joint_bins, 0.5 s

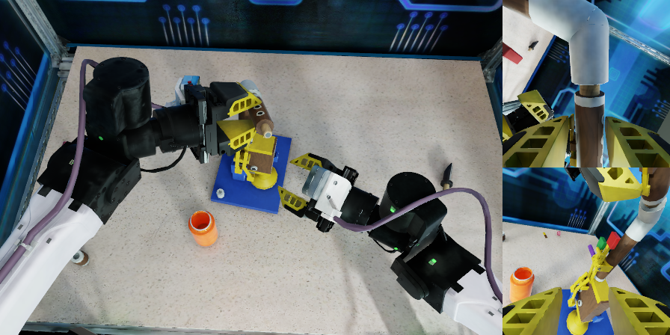R joints 36 68 42 15 -23 -30, 282 -23 267, 50 85 -17, 82 -40 41, 39. L joints -22 79 75 -12 43 -105, 335 41 365, 39 -89 -22, 48 -1 87, 30. Camera 34 34 826, 43 1 -90, 4 -100 1

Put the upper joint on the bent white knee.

128 128 128 128 128 128 106 131 140 152 95 135 148 0
